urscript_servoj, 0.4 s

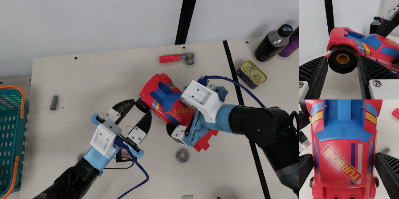R joints 9 77 -61 28 52 -50, 318 -147 170, 38 43 -82, 73 -68 -2, 95. L joints -45 92 -35 3 -47 -2, 335 -30 177, 71 -69 -12, -70 -72 0, 45. Camera 169 -44 723, 33 -3 -94, -11 -99 -1
servoj([0.1517, 1.3464, -1.0612, 0.4855, 0.9154, -0.8808]) # right
rq_move(2) # right
servoj([-0.7787, 1.6098, -0.6041, 0.0473, -0.8134, -0.0323]) # left
rq_move(136) # left

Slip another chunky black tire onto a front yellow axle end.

rq_move(111) # right
servoj([-0.7765, 1.6451, -0.5949, 0.0454, -0.8926, -0.0296]) # left
rq_move(109) # left
